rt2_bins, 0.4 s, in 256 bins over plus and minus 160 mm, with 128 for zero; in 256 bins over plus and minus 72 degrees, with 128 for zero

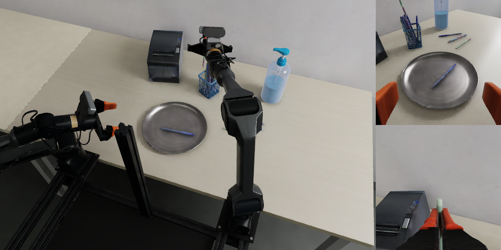R 534 0 264, 85 47 -24, 45 -89 -12, 5. L 127 177 190, 68 -66 -31, -70 -71 -3, 99. Camera -398 -278 1019, 56 21 -80, 36 -93 0

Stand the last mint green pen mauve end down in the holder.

0 125 116 118 127 116 127 255 128 128 128 128 128 128 0
